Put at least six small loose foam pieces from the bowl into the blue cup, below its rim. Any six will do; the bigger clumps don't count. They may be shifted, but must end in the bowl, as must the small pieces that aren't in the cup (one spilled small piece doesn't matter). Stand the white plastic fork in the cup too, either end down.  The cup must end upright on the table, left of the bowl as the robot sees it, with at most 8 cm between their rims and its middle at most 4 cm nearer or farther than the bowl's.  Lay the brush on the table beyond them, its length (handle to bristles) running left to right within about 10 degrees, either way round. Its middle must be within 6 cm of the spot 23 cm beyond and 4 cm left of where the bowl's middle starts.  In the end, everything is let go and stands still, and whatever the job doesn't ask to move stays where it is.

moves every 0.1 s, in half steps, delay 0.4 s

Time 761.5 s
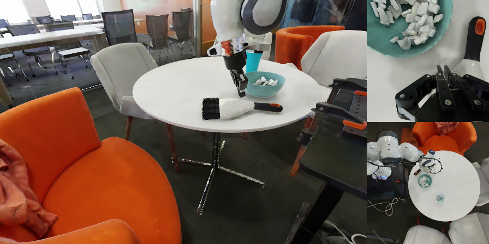C534 R551577412528596501506499400015e598421383

R524492457504512517517
R523494467504510514509
R523494477505508512500
R519494485505506510509
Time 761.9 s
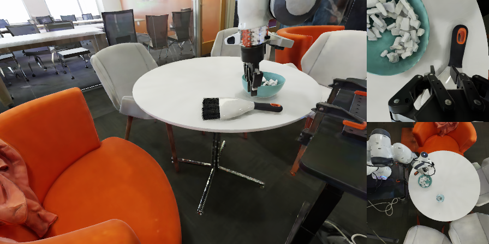C534 R557573404514599499498499400042e606413379

R516494490505504507509
R515496492506504505507
R512496492506504505500
R512496492505504507500
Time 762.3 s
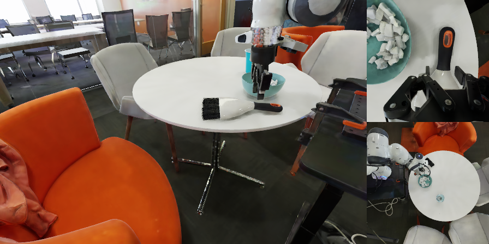C534 R560573398505600498494498400056e608410377

R508496494504504504500
R504496498
R502496504
R498494506
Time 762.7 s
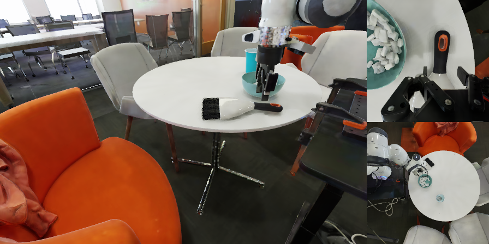C534 R562573395501600498492498400065e609410377

R498496509
R498496509
R499496507
R499496507
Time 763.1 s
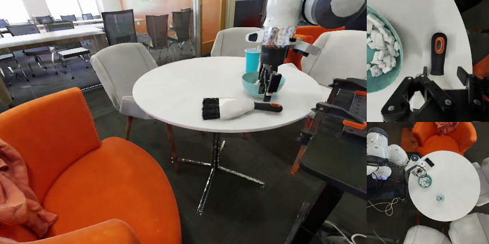C534 R563573394499600498490498401064e609409376

R499496507
R499496507
R499496507
R499498507
R499498507
R498500506
R499500504
R499502504
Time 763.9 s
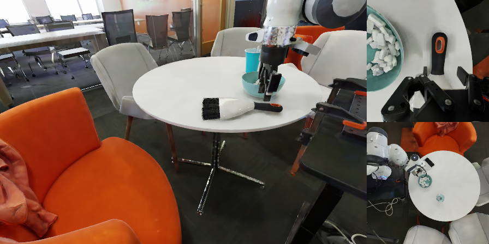C534 R563573394499600499490499401064e609409376

R500502506
R499502504
R499502504
R499502504
R499502504
R499502504
R499502504
R488516505
R476530506
R478530504
R477542501
R482550500
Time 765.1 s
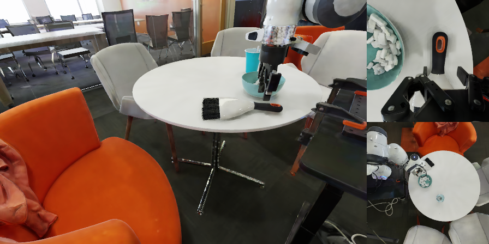C534 R563572394499600500490500401064e608409375

R484552500
R483552498
R486542498
R487538499
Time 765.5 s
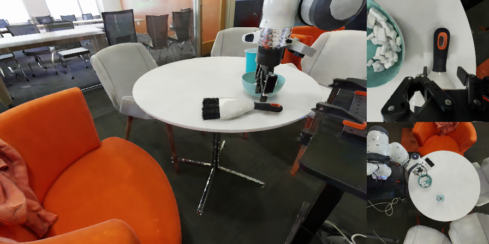C534 R560574395500600501490501400064e605410375

R492536501
R492536501
R493538499
R494538498
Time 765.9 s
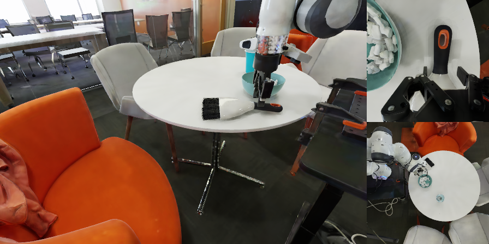C534 R559578395501600501490501400064e601414377

R494534498
R494528498
R494522498
R494520498
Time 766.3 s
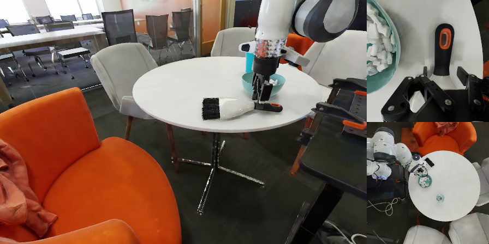C534 R559581395501600501490501400064e599416378

R494518498
R496518499
R496518499
R496518499
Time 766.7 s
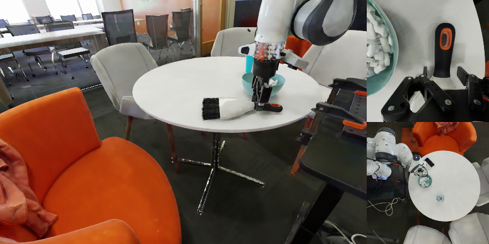C534 R559583395501600501490501400064e598417378

R494518498
R496518496
R497516497
R497514497
R496512499
R496512499
R497512497
R497512497
R499512499
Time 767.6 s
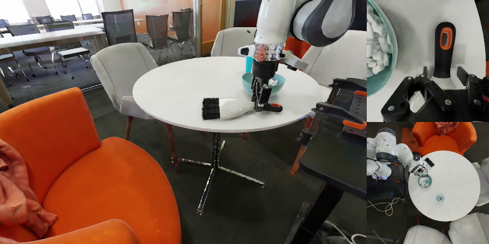C534 R559583395501600501490501400064e597418379

R499510499
R499510499
R497510497
R497510497
R497510497
R497514497
R497518497
R499518499499502501460
R499516499499502501460
R497512500500502500460
R497508500500500500460
R497506500500500500460
R499506499500500500464
R499506499500500500464
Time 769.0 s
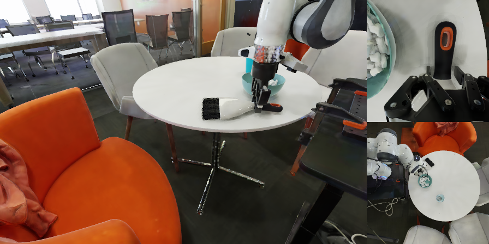C534 R559585395500600500489500401048e596419379

R499506499499500501464
R499506499
R499506499
R499506499
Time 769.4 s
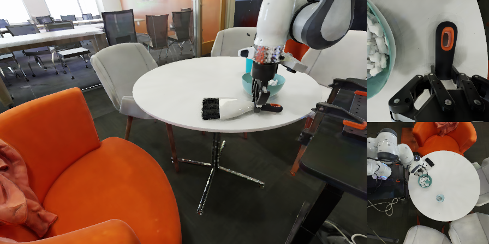C534 R558585395500600501489501401037e596419379

R499506499
R499478499
R499450499497498500490
R500404500
R506362505500496497490
R513338525503490497490
R522334538505482494490
R525376557504476493490
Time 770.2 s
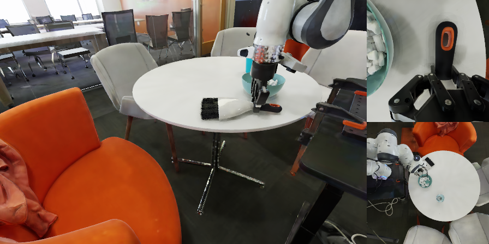C534 R557584394499600499489499401037e598418379

R523420568504470493490
R513458573501468493490
R506480551497476495490
R494490556496476496490
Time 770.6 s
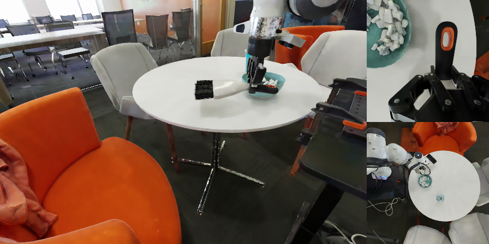C534 R552565400497600499493499400037e613408376

R483494562494474498490
R476496575494472498490
R480498559494478498490
R477498562493476496490
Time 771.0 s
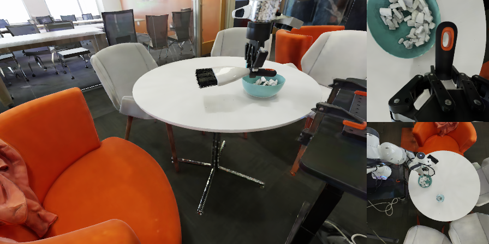C534 R554558411499600503506503400037e618404373

R476498567493474496490
R471496578493470499490
R475496561493476499490
R474498563493476499490
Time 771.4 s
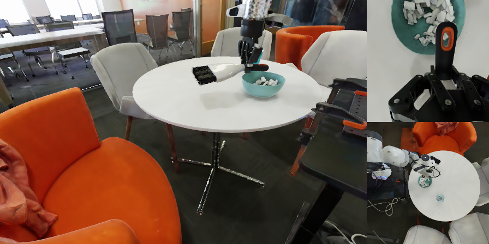C534 R552557422499600503517503402036e619407378

R474500565493474499490
R469498577493470499490
R474498560493476499490
R473498564493474499490
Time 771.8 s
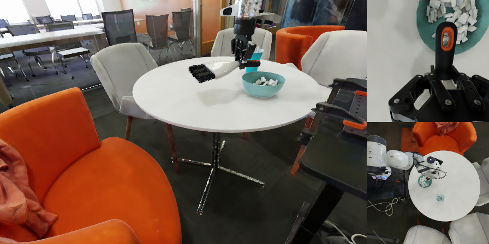C534 R550557434500600503529503404036e619412383

R472500568494472500490
R468498579494468500490
R474498560494476500490
R473498564494474500490
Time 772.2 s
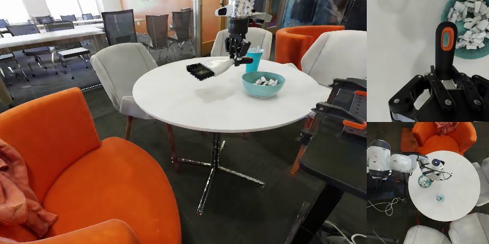C534 R547557444500600503538502408036e619416388

R470498570493472499490
R467498580493468499490
R471496563494474500490
R468514560494474500490
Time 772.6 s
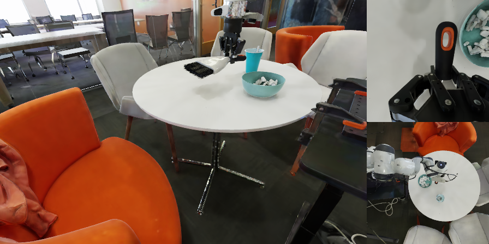C534 R544558456500600502549502413036e618423394

R468532560494472500490
R467538559494472500490
R469560542494478500490
R473576524494484500490
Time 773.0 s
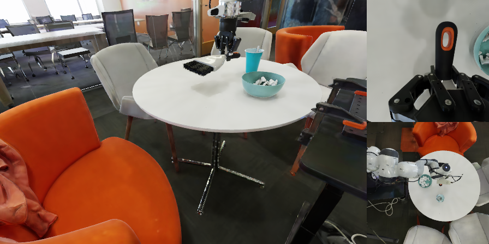C534 R542558466500600502558502419036e617429398

R481582510494488498490
R483568504496490499490
R483554504499492499490
R482540505500492500490
